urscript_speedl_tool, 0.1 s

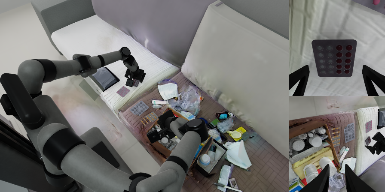R 75 791 380, -35 84 41, -48 -54 69, 22. L -56 1035 820, 3 100 8, -94 0 33, 78. Camera 1042, 0 83 55, 100 0 0

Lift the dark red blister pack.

speedl(in_tool([0.009, 0.069, -0.011, -0.14, -0.06, 0.07]), a=5) # right
rq_move(186) # right
speedl(in_tool([-0.007, 0.001, -0.005, 0.00, 0.00, 0.00]), a=5) # left
rq_move(34) # left
